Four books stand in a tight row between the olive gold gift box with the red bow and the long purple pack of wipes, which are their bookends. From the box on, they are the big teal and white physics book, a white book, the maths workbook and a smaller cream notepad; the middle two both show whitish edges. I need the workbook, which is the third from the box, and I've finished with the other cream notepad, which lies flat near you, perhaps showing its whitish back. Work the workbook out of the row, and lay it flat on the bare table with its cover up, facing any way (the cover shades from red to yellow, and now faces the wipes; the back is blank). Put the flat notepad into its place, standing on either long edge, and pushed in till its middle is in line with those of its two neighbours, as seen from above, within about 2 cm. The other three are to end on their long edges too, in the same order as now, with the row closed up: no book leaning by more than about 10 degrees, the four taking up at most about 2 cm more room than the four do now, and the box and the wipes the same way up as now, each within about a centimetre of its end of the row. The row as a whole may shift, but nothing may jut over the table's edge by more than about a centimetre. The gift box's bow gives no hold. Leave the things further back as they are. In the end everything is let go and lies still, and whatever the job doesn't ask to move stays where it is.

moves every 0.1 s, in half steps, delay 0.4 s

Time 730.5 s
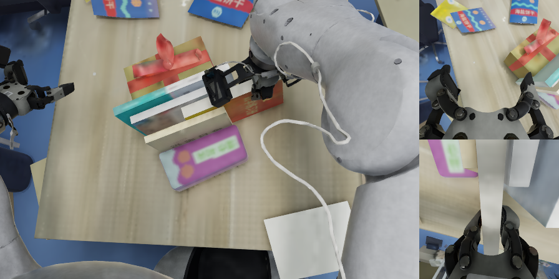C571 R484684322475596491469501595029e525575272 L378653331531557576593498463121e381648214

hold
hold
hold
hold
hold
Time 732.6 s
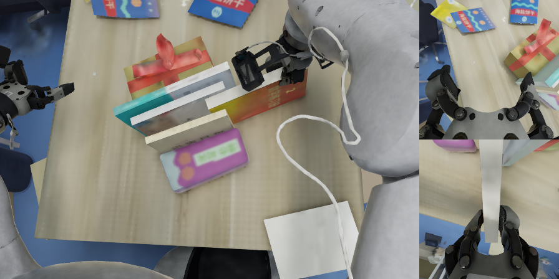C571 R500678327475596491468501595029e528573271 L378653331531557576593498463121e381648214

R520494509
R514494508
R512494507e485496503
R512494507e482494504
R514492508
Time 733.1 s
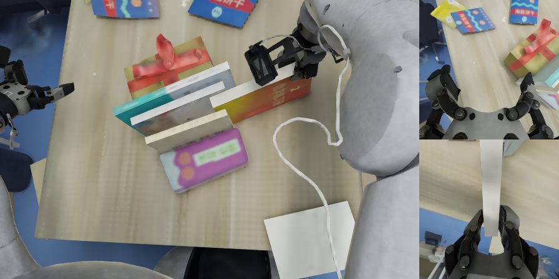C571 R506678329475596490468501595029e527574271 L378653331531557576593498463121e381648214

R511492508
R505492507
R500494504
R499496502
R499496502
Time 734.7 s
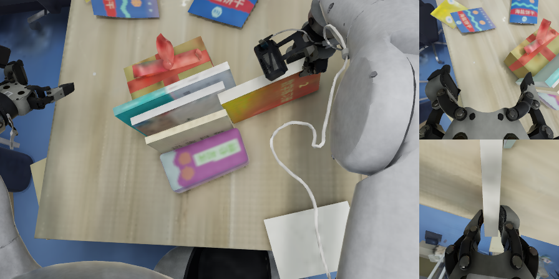C571 R509676330475596490469501595030e526574272 L378653331531557576593498463121e381648214

hold
hold
hold
hold
R488514493
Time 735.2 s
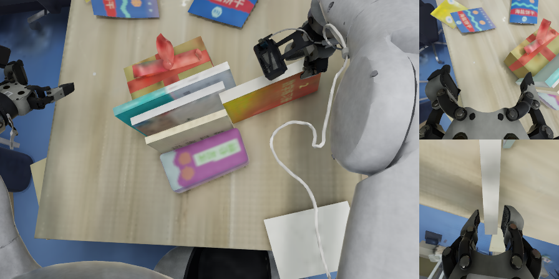C571 R509676330475597491469501595043e526574272 L378653331531557576593498463121e381648214

R475524491
R467530485
R469532486
R481526490499500502493
R494520494499500502493
R501512498500500500468e485506503
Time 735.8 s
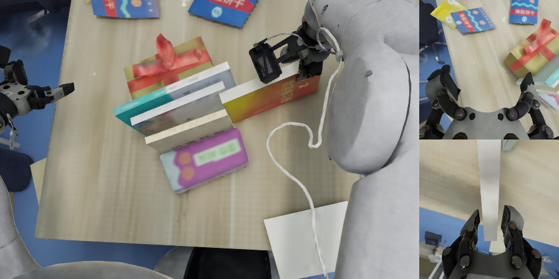C571 R506679330476597491469501595043e525574272 L378653331531557576593498463121e381648214

R502504501500500500471e485502503
R504502500499498497481
R504502500499500497481
R503502499501500498481
R503502499
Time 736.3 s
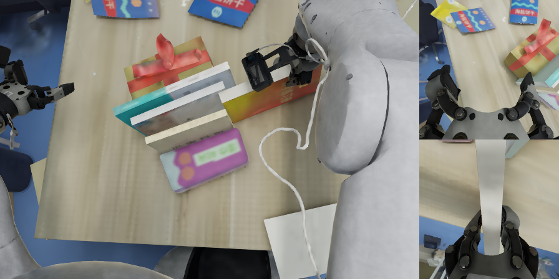C571 R503684328474596491469500595029e522576272 L378653331531557576593498463121e381648214

hold
hold
hold
hold
hold
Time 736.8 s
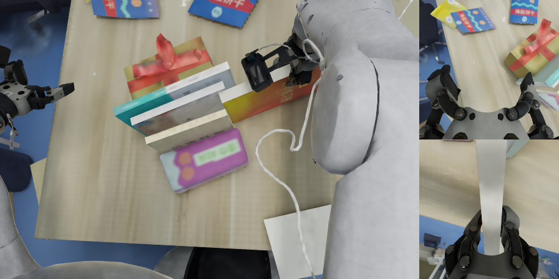C571 R503684328475596491469501595029e521576272 L378653331531557576593498463121e381648214

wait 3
R504492500
R504484500
R518472505
R526464514
R535462519
R535464519
R522476514e496494500
R507486508e490498502
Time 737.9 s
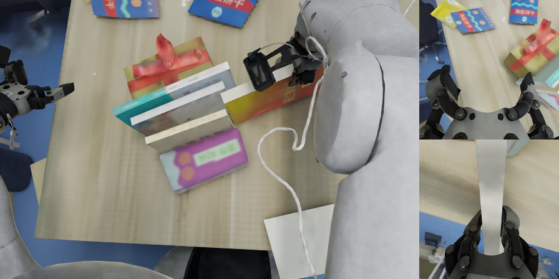C571 R505681328476597490468501595029e522574272 L378653331531557576593498463121e381648214

R497492505
R497492505
R497492505
R497494505
R497494505
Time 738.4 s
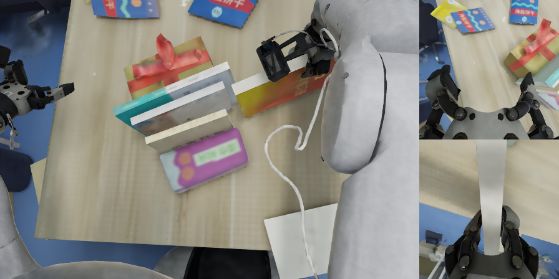C571 R511677330476597491469501595029e523573272 L378653331531557576593498463121e381648214

R499496502
hold
hold
hold
hold
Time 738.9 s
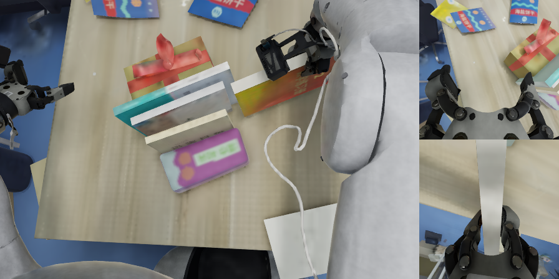C571 R511676330476597491469501595029e523572272 L378653331531557576593498463121e381648214

R524494488499510511490
R551488477500518521490
R559490479500518518490
R558488476500518518490
R560486473499520522490
R558490476500518518490
R555490477500522518490
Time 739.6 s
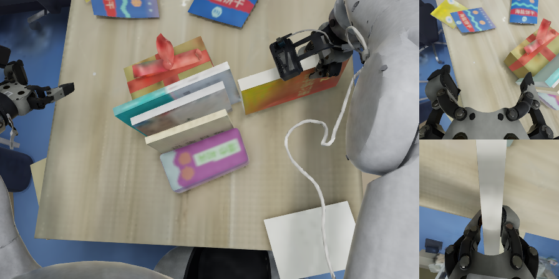C571 R516675328466594493476498597029e529570270 L378653331531557576593498463121e381648214

R556488471499526524490
R555488468496532525490
R545492470493534521490
R527492474491534520490
R522496475491534518490
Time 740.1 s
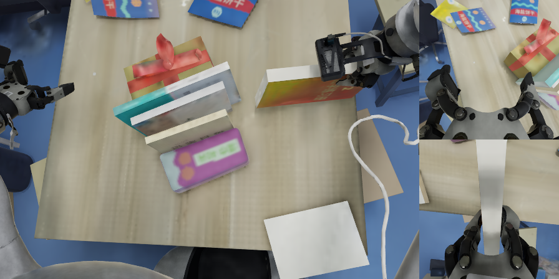C571 R528672322449586500493496600029e543569265 L378653331531557576593498463121e381648214

R511498474489534517490
R506498476487534516490
R498498478488534514490
R495498479486534513490
R490498476485532515490
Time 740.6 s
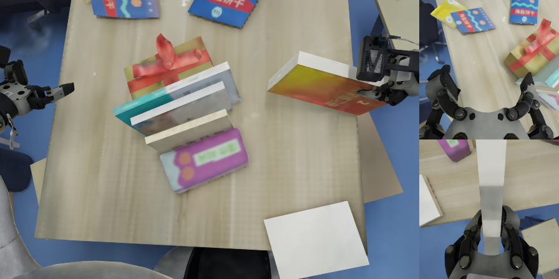C571 R536670315436576513524503597029e555568257 L378653331531557576593498463121e381648214

R489500478484532514490
R487506477483532516490
R485506476483530516490
R487510473480528517490
R486510475478526520490
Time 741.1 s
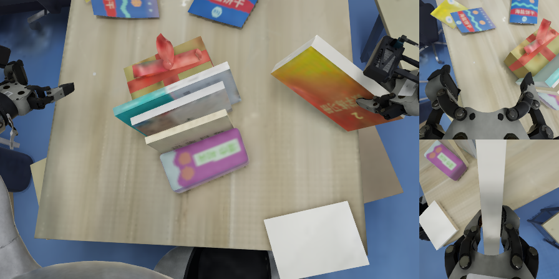C571 R535669311433570525551519584029e559564252 L378653331531557576593498463121e381648214

R488514476477524522490
R488518471475522521490
R487522468474520523490e518524491
R486522470476518524490e523532487
R488520476477518526490
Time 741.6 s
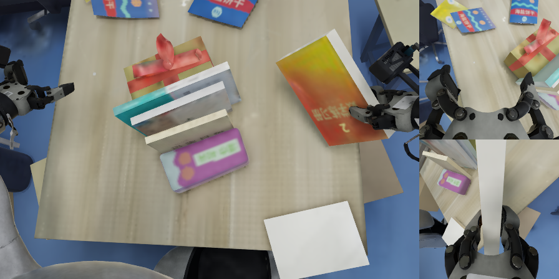C571 R532670306430564532566541563029e561563251 L378653331531557576593498463121e381648214

R488522476476516528490
R488524476478514529490e574576417
R491520479479516532490
R495518484480516533490
R492522477479514532490e526582443
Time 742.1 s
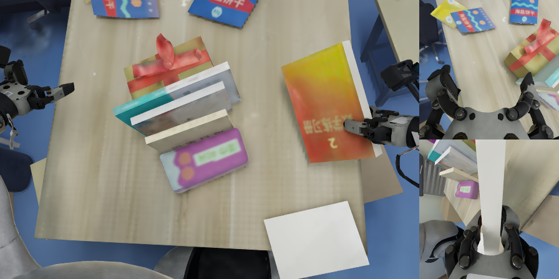C571 R529675300423556531564566539029e565571248 L378653331531557576593498463121e381648214

R493526476477514531490
R493530474477514531490
R490540472477512531490e493580474
R490548472478510529490
R495536479486506518490
